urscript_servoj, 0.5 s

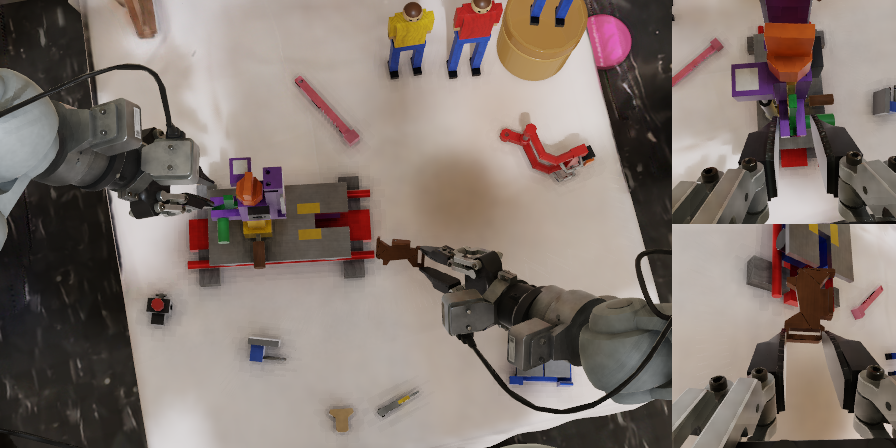R joints -35 24 -63 108 1 -13 17, 342 -141 87, 61 45 -65, 77 -14 63, 26. L joints 4 -45 43 -86 -14 17 67, 453 90 206, -9 -47 -88, -98 20 -1, 20. Camera 107 33 1359, 23 -6 -97, -25 -97 0
servoj([-0.6045, 0.4160, -1.0947, 1.8936, 0.0158, -0.2347, 0.2937]) # right
rq_move(189) # right
servoj([0.0742, -0.7842, 0.7580, -1.4970, -0.2477, 0.3035, 1.1730]) # left
rq_move(203) # left

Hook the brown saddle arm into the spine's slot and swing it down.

servoj([-0.5709, 0.4864, -1.0988, 1.8999, -0.3126, -0.4294, 0.2711]) # right
rq_move(255) # right
rq_move(204) # left
